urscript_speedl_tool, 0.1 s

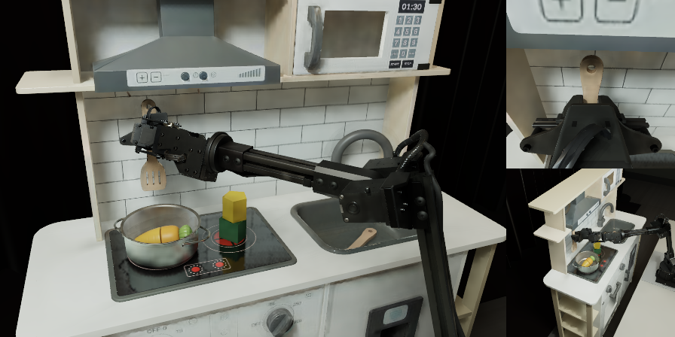R -155 221 632, -34 28 90, 93 -2 36, 17. Camera 451, 1 39 92, 100 -3 0

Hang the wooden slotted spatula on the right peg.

speedl(in_tool([-0.027, 0.145, -0.045, 0.00, 0.00, 0.00]), a=5)
rq_move(255)
